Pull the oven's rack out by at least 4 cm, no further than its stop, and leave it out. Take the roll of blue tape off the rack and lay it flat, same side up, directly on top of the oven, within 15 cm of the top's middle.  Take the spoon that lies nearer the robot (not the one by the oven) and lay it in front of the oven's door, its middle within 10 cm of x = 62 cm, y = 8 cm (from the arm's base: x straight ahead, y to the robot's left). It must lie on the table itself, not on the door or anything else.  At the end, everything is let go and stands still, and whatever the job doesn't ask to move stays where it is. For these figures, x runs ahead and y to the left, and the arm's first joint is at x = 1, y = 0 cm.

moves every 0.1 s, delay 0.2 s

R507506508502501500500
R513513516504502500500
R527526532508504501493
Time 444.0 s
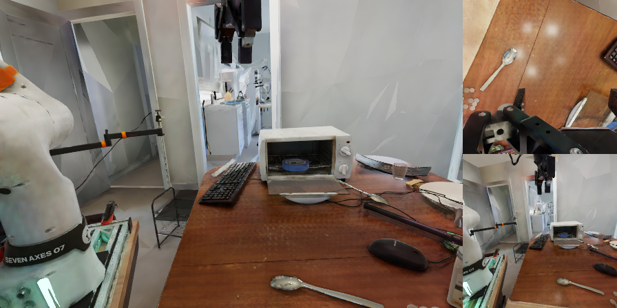C516 R502491361495599511466488593088e386429337

R539538545511506502493
R548546554513508503490
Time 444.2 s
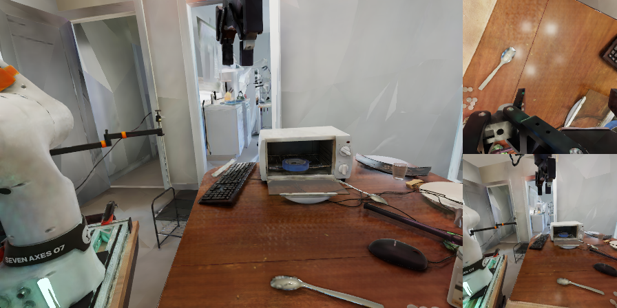C516 R504493364496599514467485593086e388429338

R553551557514508503500
R555551558515509503491
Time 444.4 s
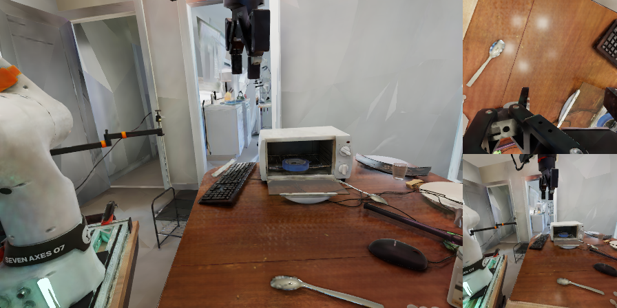C516 R509499372496598521470479593080e394428339

R555550558515509503495
R555548557515509503492
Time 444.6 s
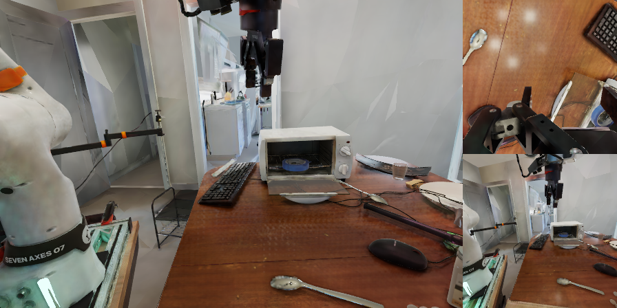C516 R517507381496596528473472592075e402426341

R557545557514508503500
R560544557514508502491
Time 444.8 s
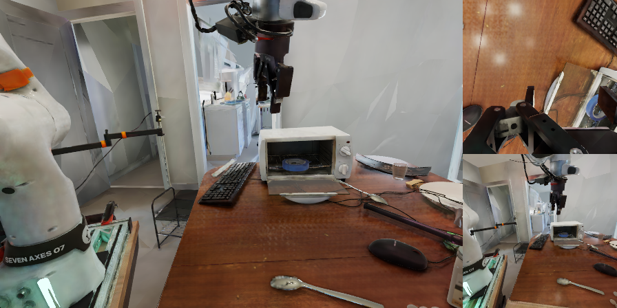C516 R523515390496593536479464591070e410426344

R562544557515507501495
R563546558515507501491
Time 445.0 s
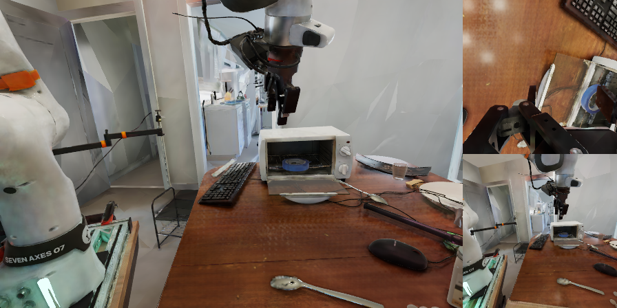C516 R530522398496590542483457589065e419427347

R563547558515506501495
R563548559514506501491
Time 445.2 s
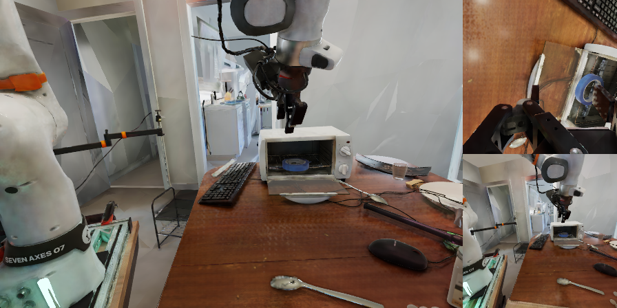C516 R537529406497587550488450586061e429429351

R564548560514506500495
R565548561514507500491
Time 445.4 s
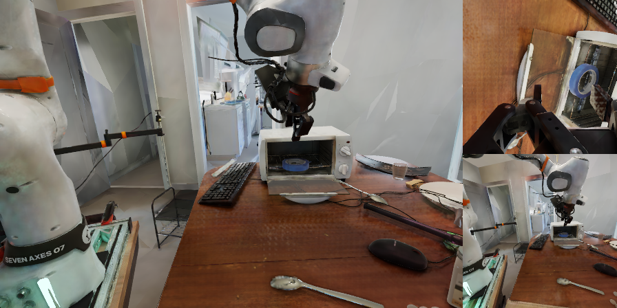C516 R544536414498583556491444582056e438432355

R565548561515507500495
R566548561515507500492
